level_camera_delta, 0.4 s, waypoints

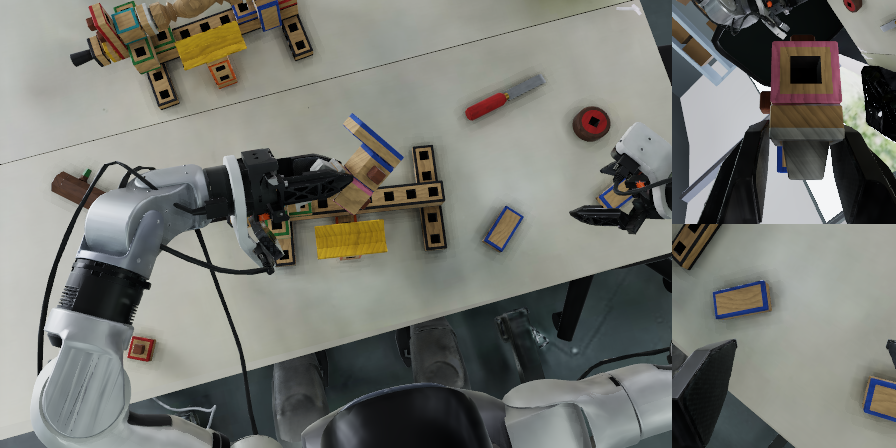R 345 734 169, -52 84 19, 64 24 73, 81. L 0 557 146, 94 24 23, -33 73 59, 31. Camera 834, 0 99 17, 100 0 0

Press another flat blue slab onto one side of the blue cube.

R584521499497516465501 L500500500500500500469
